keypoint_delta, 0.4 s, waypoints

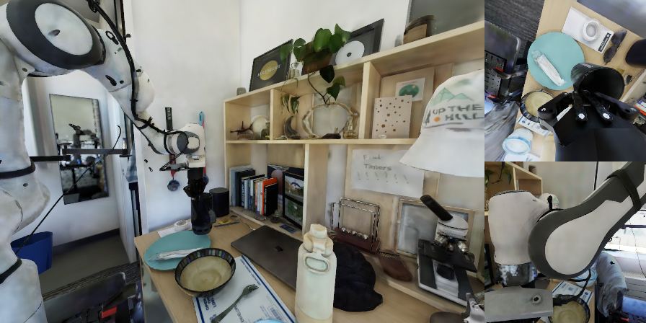R -213 274 742, -3 100 0, 43 1 90, 7. Camera 482, 0 12 99, 100 1 0

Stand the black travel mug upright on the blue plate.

R419496462507501507505500492
